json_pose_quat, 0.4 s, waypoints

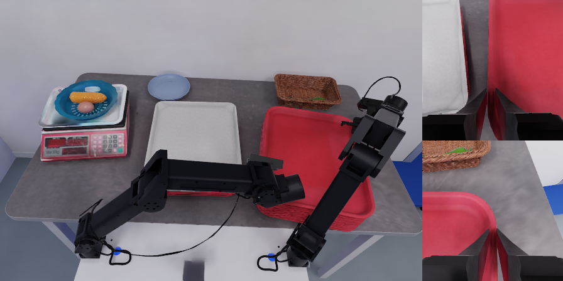R 433 -579 119, 61 -11 -79, -18 -98 0, 11. L 194 -198 124, 72 -13 -68, -17 -99 1, 11. Camera -273 -23 840, 65 -1 -76, 3 -100 4
{"right": {"position": [0.433, -0.579, 0.119], "rotation": [0.029, 0.941, -0.085, 0.326], "gripper": 0.011}, "left": {"position": [0.194, -0.198, 0.124], "rotation": [0.037, 0.913, -0.077, 0.398], "gripper": 0.011}}

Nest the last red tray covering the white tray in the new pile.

{"right": {"position": [0.437, -0.578, 0.115], "rotation": [0.029, 0.937, -0.076, 0.340], "gripper": 0.000}, "left": {"position": [0.197, -0.199, 0.113], "rotation": [0.034, 0.908, -0.074, 0.411], "gripper": 0.000}}
